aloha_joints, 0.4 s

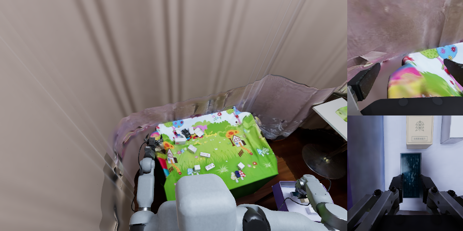R joints -118 8 45 63 165 -12 40, 187 -805 -31, -1 -25 -97, -99 10 -2, 25. L joints 56 -81 -27 -96 -9 23 6, 664 204 158, 95 -14 -26, -14 -99 1, 100. Camera -63 73 1290, 62 -2 -78, -6 -100 -3
[0.979, -1.408, -0.470, -1.668, -0.158, 0.400, 0.102, 1.00, -2.064, 0.139, 0.781, 1.108, 2.881, -0.203, 0.699, 0.25]

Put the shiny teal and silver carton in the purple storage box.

[0.979, -1.408, -0.470, -1.668, -0.158, 0.400, 0.102, 1.00, -1.508, 0.302, 0.391, 0.959, 2.658, -0.249, 0.750, 0.00]
